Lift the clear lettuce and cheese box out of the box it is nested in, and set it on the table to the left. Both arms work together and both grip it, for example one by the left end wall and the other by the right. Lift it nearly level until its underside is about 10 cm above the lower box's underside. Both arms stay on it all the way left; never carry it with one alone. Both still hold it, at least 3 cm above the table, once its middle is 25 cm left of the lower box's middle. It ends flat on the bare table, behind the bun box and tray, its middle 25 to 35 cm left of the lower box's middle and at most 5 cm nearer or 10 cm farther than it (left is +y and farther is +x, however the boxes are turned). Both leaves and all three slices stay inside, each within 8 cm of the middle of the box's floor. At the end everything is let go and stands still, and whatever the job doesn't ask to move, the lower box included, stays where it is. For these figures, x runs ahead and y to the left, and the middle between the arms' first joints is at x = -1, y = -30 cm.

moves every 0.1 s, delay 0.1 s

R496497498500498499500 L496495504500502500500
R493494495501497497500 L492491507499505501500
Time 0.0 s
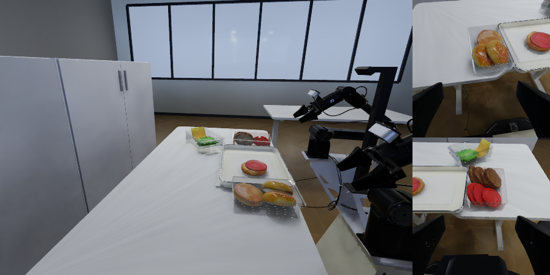C519 R608560507417556510513502599100 L586566373422560517524503597100

R483488492501494495488 L482483515499509501486
R475482490502491495488 L474476522499512503486
R474482491502492496494 L474476523500512503493
R471483494502493497491 L472477525500512504489
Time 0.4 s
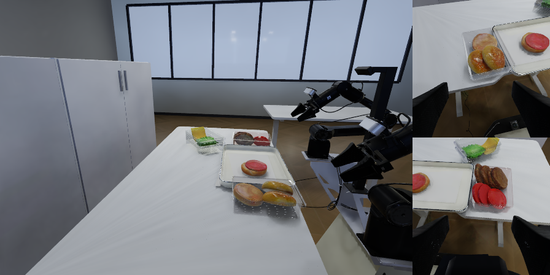C519 R604558504421561505506500600089 L581563376424561522532505595087

R467484496501493497491 L470479527501512503490
R464484496501492497495 L467478530501512503495
R473487498501495499500 L475482522501508503500
R472489499501495499492 L475484522501506503491
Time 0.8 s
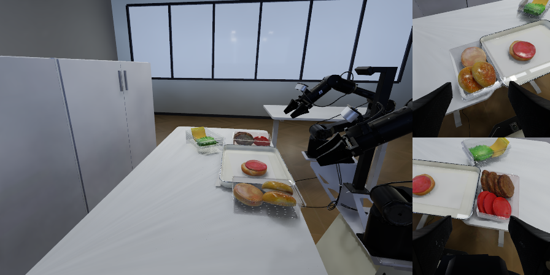C519 R594554502425566499499500600080 L572557385427561532544506589076

R467490499500494499492 L472486525500507503491
R461489499500493499500 L467485530500508503500
R470490500500494500500 L475487523500507503500
R470491502500495500493 L476488525501507503492
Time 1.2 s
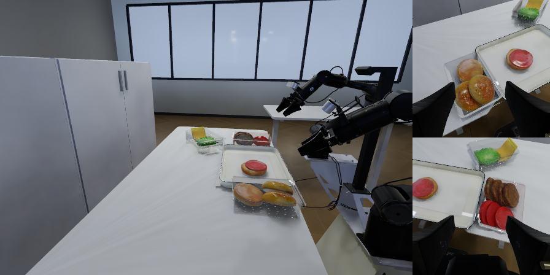C519 R585552501427568494492500600072 L563554391429560536550508586068

R466492504500496500493 L474489529502508503492
R461492506500495500500 L468488533502508503500
R470493505500497501500 L476489527501506503500
R469494506500497501494 L477490528501506503492
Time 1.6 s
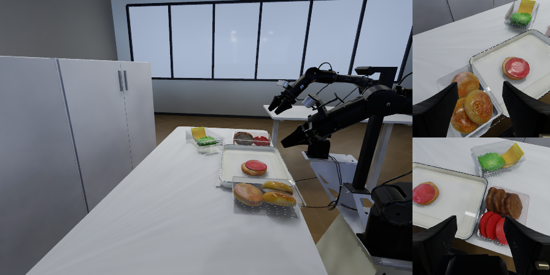C519 R575551502429570489486501599066 L555552399431560542557509582061

R466495507500496501494 L475492531502506502492
R460496509500496500500 L470492535501506502500
R470496508500497501500 L478493528501505502500
R470497509500497501493 L478493529502505503493
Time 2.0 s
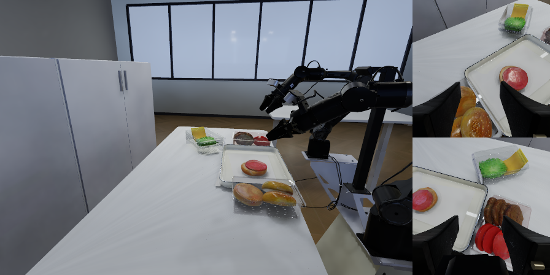C519 R565551503431571485481502598061 L547551408434560546562509578053

R466498510500497501493 L477496532501506502493
R461497511500496501500 L473494538502507503500
R470498509 L480495529502505503500
R470499510500498501494 L481496530502505503492
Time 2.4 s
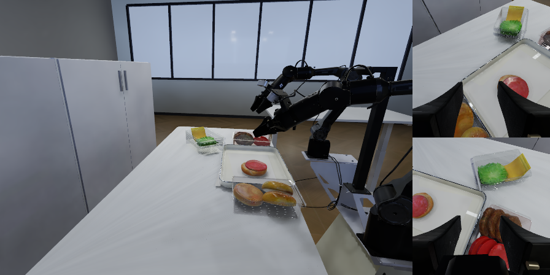C519 R554551505433572482477503597054 L539552418437560549567510573047

R467499512499498501494 L479497534501505502492
R462500515499497501500 L476497540501506502500
R472500512 L482497531502504502500
R472501511499498501494 L483499532502504502493
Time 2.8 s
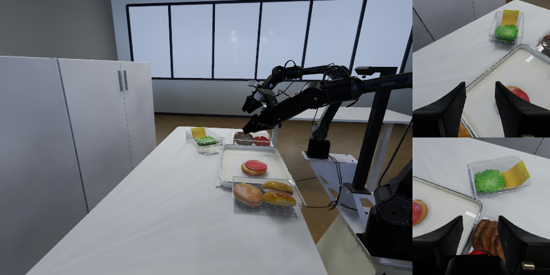C519 R544552508434572479474504596049 L533553428439559553571511570040

R469502512499497501494 L482500536502505502493
R464504515499497501500 L479500541501506502500
R474503512 L485499531501504502500
R476504511499497500495 L486500532502504502495
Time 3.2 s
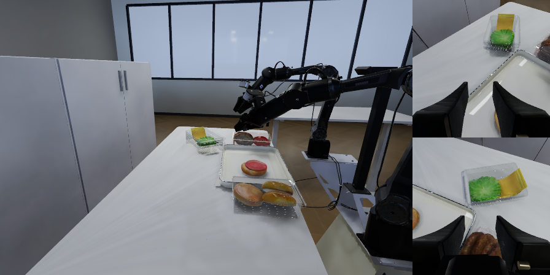C519 R534553511434572476471505596043 L527554438442559556575512565033

R473505513498497500495 L485501536502504503495
R468507515498496501500 L483503542502505503500
R476506512498497501500 L488502533501504502500
R477506512499497501500 L489502533501504502500
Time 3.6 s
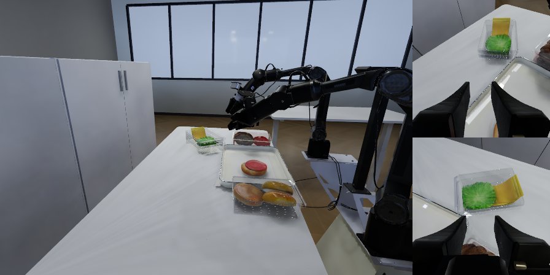C519 R525556515435571473468507595039 L522556449444558559578512562029

R474506513498497501500 L489503537502505502500
R470508516498497501500 L487506542501506502500
R478507513498497500500 L491504532501504502500
R479508513499497500500 L493505533501504502500
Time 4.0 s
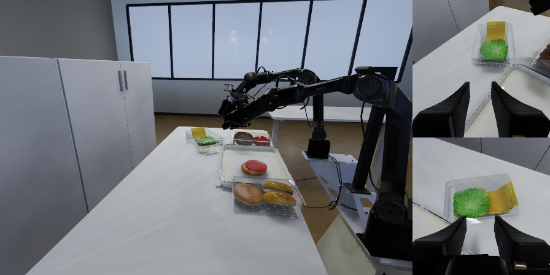C519 R516559519435570470466508594039 L518559460447558562581513557029

R477508515498497501500 L493506538501504502500
R473510517498497502500 L492508543501505502500
R480508514498498501500 L494506532501503502500
R481509514498498501500 L497508532501504501500
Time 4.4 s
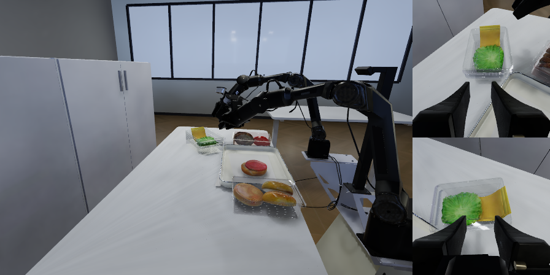C519 R508562523436569468463509593039 L515562471449557564583515553029

R479510516498497501500 L498509537501504501500
R477511517498497502500 L498510540501505501500
R480513517498497502500 L500512537501505501500
R484511514498497502500 L503512532500504501500
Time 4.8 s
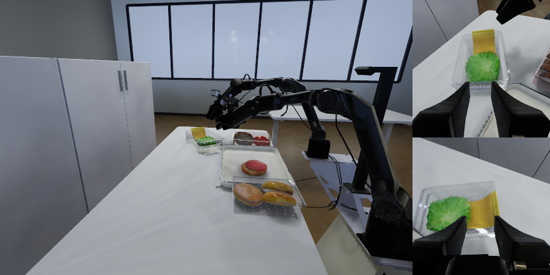C519 R500567528436568465461510592039 L513566482451556567585516550029

R488508512 L504509527500504501500
R490505510 L503506522
R494502507 L502503514
R496502506 L502502512
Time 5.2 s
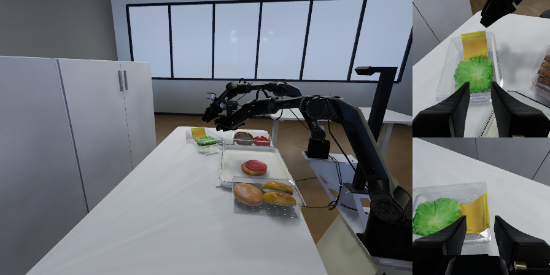C519 R495570531435567464460511591039 L514570490453556568587517546029

R497502507 L503502512501502500500
R497502507 L503502512
R497502507499499501500 L504503512
R497502507 L504502512
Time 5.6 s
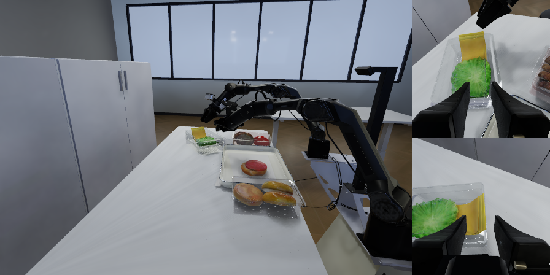C519 R494571532435567463459510591039 L514571493453555569587518545029

R498501506 L504501510
R498501505 L504501508
R499500504 L503501507500502500500
R499500504 L503500506
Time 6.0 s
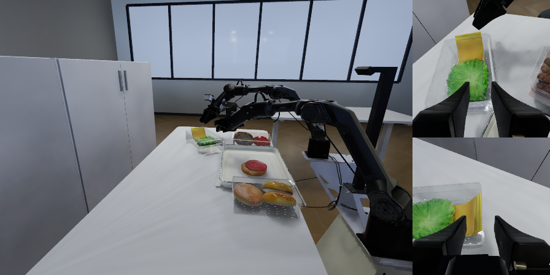C519 R492572533435566463459511591039 L514573495454555569588518545029

R500499503 L503499505
R501498503 L503498504
R501498503 L503498504
R501498503 L503498504
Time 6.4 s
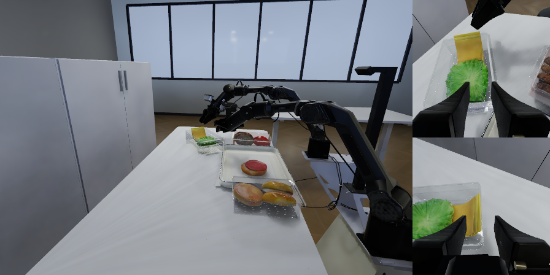C519 R492573534435566463459511591039 L514573495454556569588518544029

R501498503 L503498504
R501498503 L503499503
R502499503 L503499503
R501499502 L502499503
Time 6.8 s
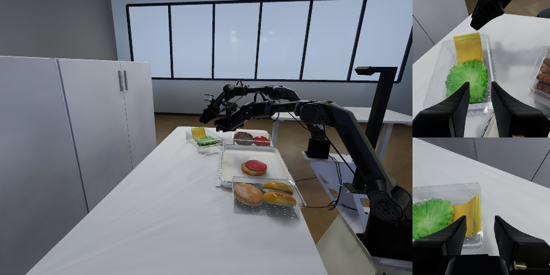C519 R492573534435566463459511590039 L514573496454555570588518544029

R501499502 L502499503
L502499502
L502500502
L502500502
L502499502
L502499502
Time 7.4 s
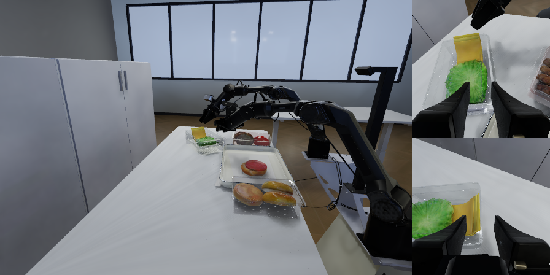C519 R492572534435566463459511590039 L514573496454555570588518544029

L502500502
L502499502
L502499502
L502499502
L502499502
L502500502
L502500502
L502499502
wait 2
R500502498 L503499505
R499504497500499499500 L505497509500499500500
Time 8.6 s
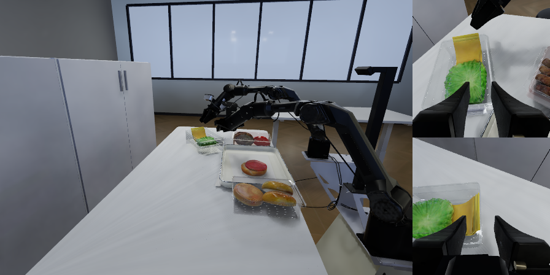C519 R492572534435566462458511590039 L515572496455555570588518543029

R498510494500499498500 L508497516499498499500
R498515492500498496500 L510498522498497499500
R497517490501498495500 L505509520497497499500
R497517490501498495500 L499518515497497499500
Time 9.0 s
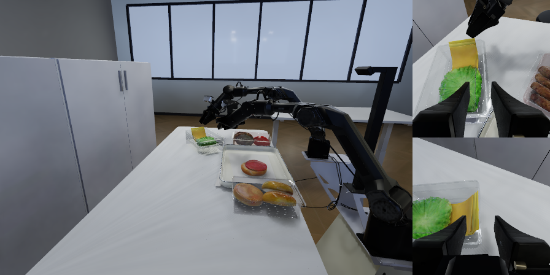C519 R492575535436567462458511590039 L517571502454556569588518545029

R498513491501498496500 L496519508497498499500
R498511492501499497500 L492518503498498499500
R498510492 L493514502
R498509494 L493511502
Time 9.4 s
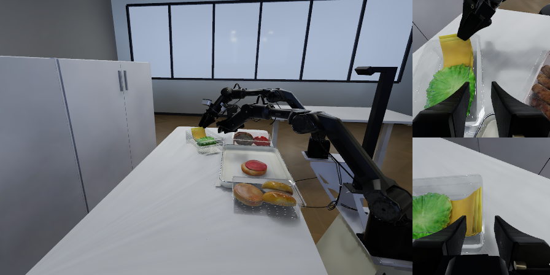C519 R491579532439569461456512589039 L517578506454559566587518545029

R498509494 L493508501
R498510495 L493506501
R498510496 L493504502
R498510496 L492503502
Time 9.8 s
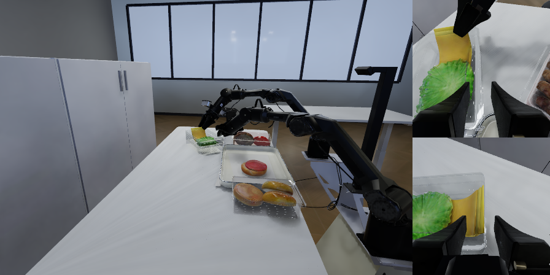C519 R491580531440570461456513589039 L516582506454560565588517545029

R497508496 L492502501
R497507496 L493501500
R498506496 L493499500
R498505496 L494498500
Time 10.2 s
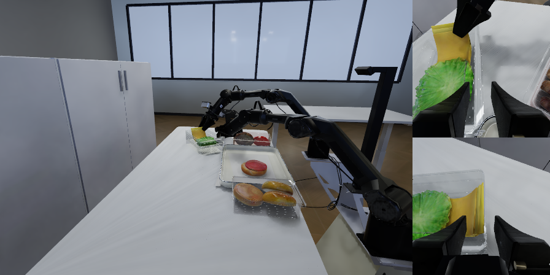C519 R491582531440570461456513589039 L516584507454560566587517545029

R498504497 L494498500
R498503497 L494498499
R498503496 L494498499
R498503496 L494498499
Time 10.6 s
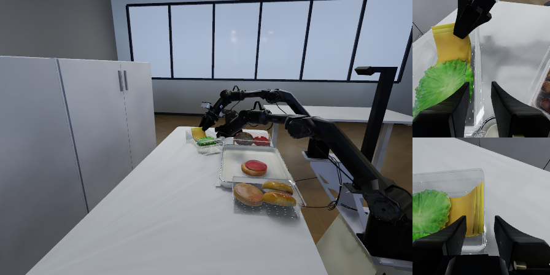C519 R491582531440570461456513589039 L515584507454560566587517545029

R498503496 L495497499
R498502496 L495498499
R498502496 L495498499
R498502498 L495498499
R499502498 L495498499
R499502498 L495498499
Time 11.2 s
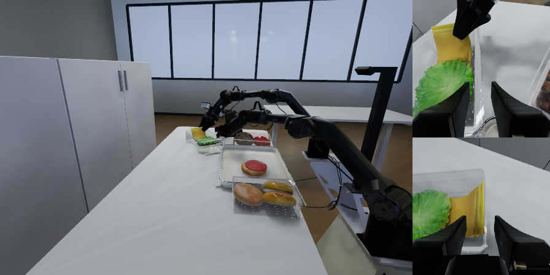C519 R491583531440570461456513589039 L515584507454560566587517545029

R499502498 L495498499
R499502498 L497499499
R499501498 L498500499
R499501498 L498499499
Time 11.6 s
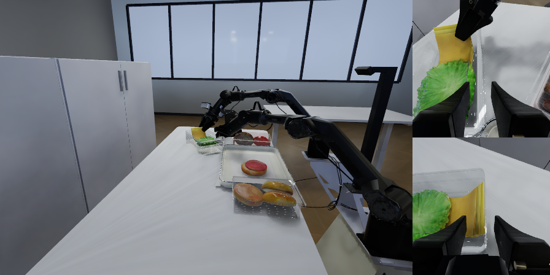C519 R491583531440570461457513589039 L515584507453559566587518546029

R499501498 L498499499
R499501498 L498499499
R499501498 L498499499
R499501498
R499501498
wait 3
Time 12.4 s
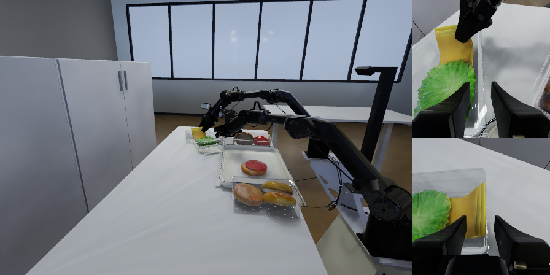C519 R491583530441570461457513589039 L514584507453559566587518546029

hold
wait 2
R500499500500500500461 L500500500500500500471
R500499500500500500461 L500500500500500500471
R500499500500500500477 L500500500500500500487
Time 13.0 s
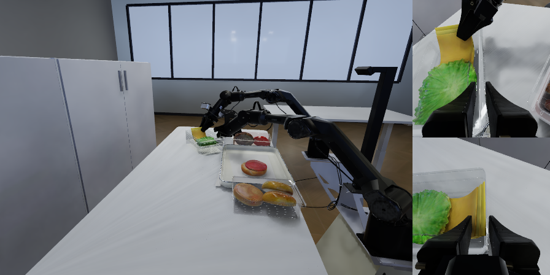C519 R491583530440570461457512589016 L514584507453558566587518546005

R500499500500500500484
R500499500500500500485
R500499499500500500485
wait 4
R501495500 L501497500
R501492500 L500494500500500501496
R500483500500500502490 L500486500500500502496
R500474499 L501478500500500503496
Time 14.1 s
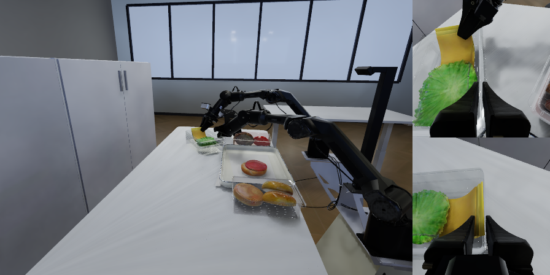C519 R490583530440570461457512589015 L514583507453559566587518546005

R500463500501499504490 L500468501501500504496
R500455500501500505490 L501461501501500505496
R501453496500500505490 L502458496501500504496
R502454492500501504490 L502459491501501503496
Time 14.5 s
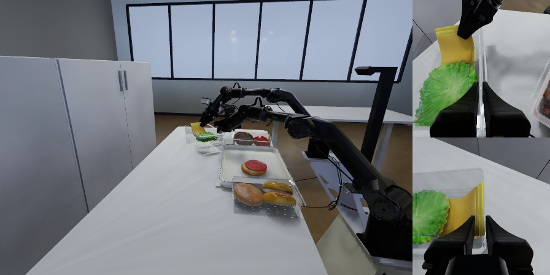C519 R490575531438569462457510589015 L513576507451557566586521546005

R503458487500502503490 L502462486
R503462484500503502490 L500464482500502502496
R501471486 L499473484
R501479489 L500481487500502500496
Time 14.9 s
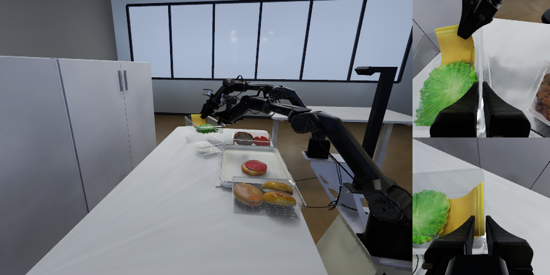C519 R491564528436567463458509590015 L514566503450555567586524545005

R500487494 L500488492
R500490497 L501491496
R501490498 L501492498
R501490498 L501492498
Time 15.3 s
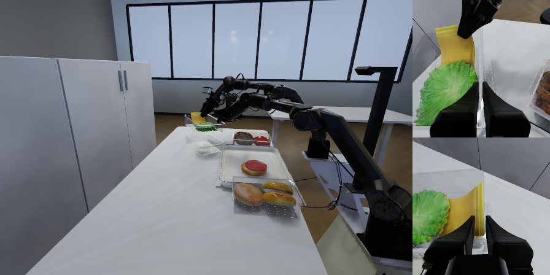C519 R491562526436568464459509591015 L513564501451556567587523544005

R501490498 L501492498
R501491499 L501492498
R501491498 L501492498
R500490498 L501492498
R500491499 L501492498
R500491499 L501493499
R500491500 L501494500
